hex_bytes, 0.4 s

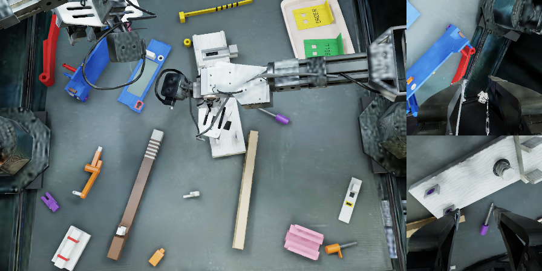R 46 785 254, 14 98 12, 27 -15 95, 39. L -237 641 352, -54 82 -17, -71 -56 -43, 26. Camera 874, -1 97 24, 100 1 0

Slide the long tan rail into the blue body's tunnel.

6E76267B26C7800B5C56A6DA73B87484B953B44923
